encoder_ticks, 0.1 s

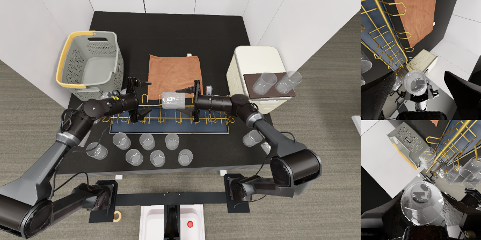R joints 16 90 -58 88 54 19, 329 -38 293, 28 92 -28, -70 0 -72, 66. L joints -18 77 -61 -48 34 -58, 336 86 309, 54 -64 -55, 66 -7 74, 98. Camera 0 0 850, 40 -6 -92, -5 -100 4
2235,3074,1392,3045,2662,2266,66,1846,2928,1353,1504,2440,1390,98

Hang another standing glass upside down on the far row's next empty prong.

2238,3065,1379,3068,2673,2256,55,1827,2927,1361,1487,2418,1379,98
